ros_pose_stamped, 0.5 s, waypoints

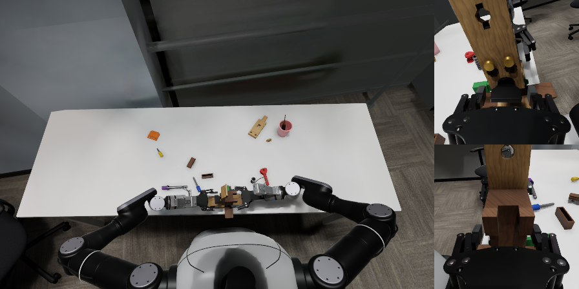R 302 -32 82, -1 96 -26, 100 1 -1, 62. L 302 51 79, 9 -94 -33, -97 -1 -24, 53. Camera 59 29 1159, 43 0 -90, -5 -100 -2
right_pose: {position: {x: 0.3021, y: -0.0323, z: 0.0824}, orientation: {x: -0.562, y: -0.562, z: -0.425, w: 0.434}}
right_gripper: {position: 0.0624}
left_pose: {position: {x: 0.3018, y: 0.0510, z: 0.0789}, orientation: {x: 0.528, y: -0.621, z: 0.475, w: 0.333}}
left_gripper: {position: 0.0530}

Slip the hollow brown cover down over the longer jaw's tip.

right_pose: {position: {x: 0.3029, y: -0.0308, z: 0.0862}, orientation: {x: -0.558, y: -0.561, z: -0.429, w: 0.436}}
right_gripper: {position: 0.0634}
left_pose: {position: {x: 0.3017, y: 0.0510, z: 0.0789}, orientation: {x: 0.527, y: -0.622, z: 0.474, w: 0.333}}
left_gripper: {position: 0.0533}
